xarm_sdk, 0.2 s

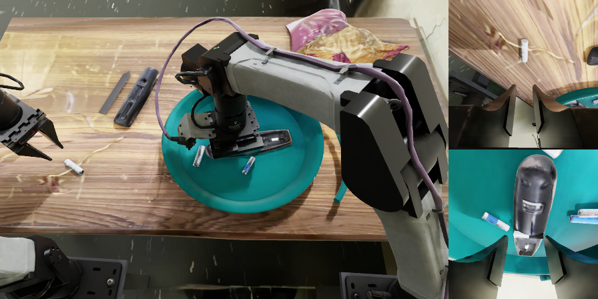R 298 -26 41, -6 -3 -100, 96 28 -7, 58. L 232 374 101, 0 0 -100, 86 -50 0, 26. Camera 7 -1 599, 43 5 -90, 5 -100 -2
right.set_servo_cartesian([297.7, -25.6, 40.6, -176.0, 0.8, 106.3])
right.set_gripper_position(564)
left.set_servo_cartesian([232.2, 373.6, 101.4, 180.0, -0.1, 59.8])
left.set_gripper_position(257)

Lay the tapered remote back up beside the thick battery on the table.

right.set_servo_cartesian([299.5, -21.5, 42.5, -177.2, 0.1, 106.3])
right.set_gripper_position(566)
left.set_servo_cartesian([232.3, 373.6, 101.4, 179.9, -0.2, 59.8])
left.set_gripper_position(261)
